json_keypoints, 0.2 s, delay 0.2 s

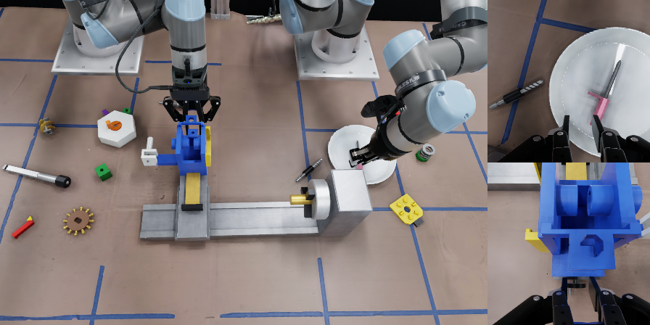R 371 -60 73, 38 1 -93, 3 -100 0, 29. L 450 352 61, -19 -14 -97, -26 96 -8, 28. Camera 869 17 792, -49 6 -87, 2 100 5
{"right": {"points": [325.9, -61.0, 183.8, 370.2, -34.8, 72.7, 371.7, -84.2, 72.6]}, "left": {"points": [472.9, 368.6, 177.6, 443.6, 375.4, 59.0, 456.2, 328.8, 63.1]}}

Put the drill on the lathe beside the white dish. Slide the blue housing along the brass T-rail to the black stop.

{"right": {"points": [360.1, -60.1, 184.0, 404.5, -33.6, 72.8, 406.0, -83.4, 72.7]}, "left": {"points": [475.5, 368.2, 181.8, 453.1, 386.7, 62.9, 455.0, 338.9, 64.7]}}
